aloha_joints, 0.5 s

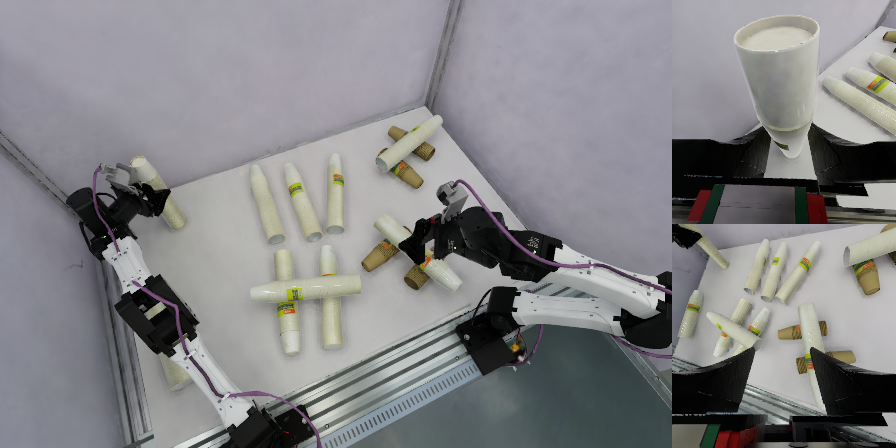R joints 42 39 41 -30 19 29, 218 -165 221, 84 30 -45, 19 -94 -28, 85. L joints 16 148 130 1 60 17, 660 349 162, 70 -70 -14, -71 -70 -2, 51. Camera -98 181 1002, 47 -22 -86, -43 -90 0
[0.276, 2.587, 2.270, 0.017, 1.051, 0.296, 0.60, 0.730, 0.679, 0.716, -0.526, 0.339, 0.500, 1.00]

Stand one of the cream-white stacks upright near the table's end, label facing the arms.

[0.271, 2.595, 2.275, -0.020, 1.047, 0.283, 0.37, 0.730, 0.679, 0.716, -0.526, 0.339, 0.500, 1.00]
